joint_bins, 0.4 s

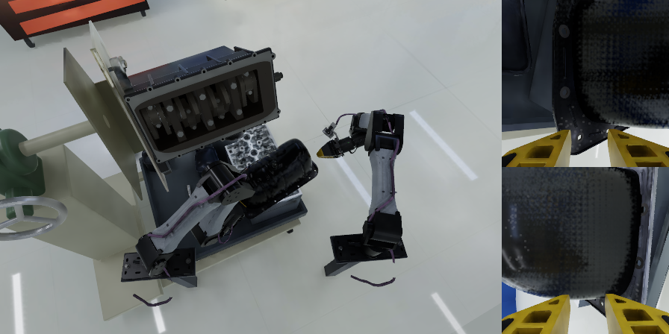R joints -15 176 125 -74 -57 -56, 413 -278 345, -8 89 -45, 32 -40 -86, 24. L joints -58 151 25 79 -18 -90, 207 74 336, 60 -38 -70, 39 -63 67, 25. Camera -158 40 1353, 47 -2 -88, -8 -100 -2

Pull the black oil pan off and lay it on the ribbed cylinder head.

128 129 130 126 128 126 63 128 128 128 128 128 128 69
